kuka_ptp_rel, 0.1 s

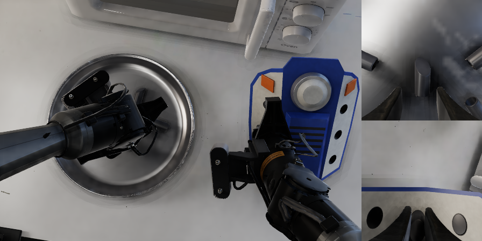R joints 40 84 -33 -45 21 -23, 263 -131 89, 52 12 -85, 82 19 53, 13. L joints -41 108 -55 12 44 -99, 236 97 20, 9 10 -99, 71 -71 0, 33. Camera 83 -32 893, 22 4 -98, 18 -98 0

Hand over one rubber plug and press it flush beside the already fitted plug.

R: PTP_REL {A1 0.00, A2 0.00, A3 0.08, A4 -0.29, A5 -0.10, A6 0.18}
R: GRIP(7.8)
L: PTP_REL {A1 0.01, A2 0.00, A3 -0.04, A4 0.01, A5 0.05, A6 0.03}
L: GRIP(33.9)
